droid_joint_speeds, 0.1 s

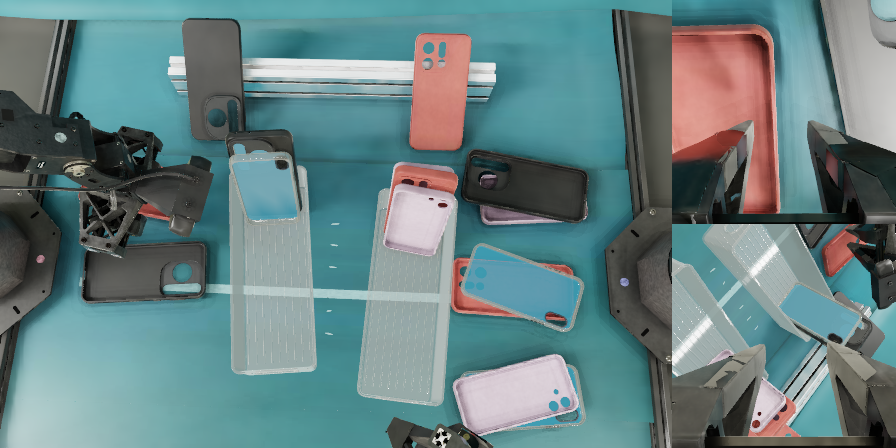R joints 47 2 -2 -43 81 -10, -193 -87 295, 36 60 -71, 36 62 70, 34. L joints 18 -11 51 0 51 28, 69 247 48, -1 2 -100, -98 19 1, 30. Camera -158 -31 790, 28 3 -96, 4 -100 -2

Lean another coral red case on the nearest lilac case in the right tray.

[0.00, 0.00, 0.00, 0.00, 0.00, 0.00, 0.51, 0.02, 0.05, 0.06, 0.00, -0.12, 0.01, 0.59]
